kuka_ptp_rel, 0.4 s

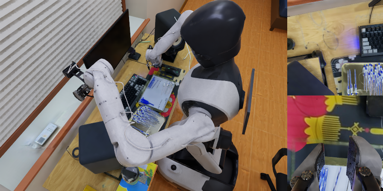R joints 33 -55 -63 -98 159 38 -57, 383 -369 85, -5 -45 -89, -98 -14 12, 26. L joints -31 -40 -1 -89 -5 31 -74, 559 243 439, 57 -8 -82, -14 -99 0, 120. Camera 78 581 1132, 24 -50 -83, -91 -42 -1

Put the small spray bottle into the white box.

R: PTP_REL {A1 -4.10, A2 -3.23, A3 -1.06, A4 5.95, A5 -2.06, A6 3.64, A7 -3.22}
R: GRIP(27.2)
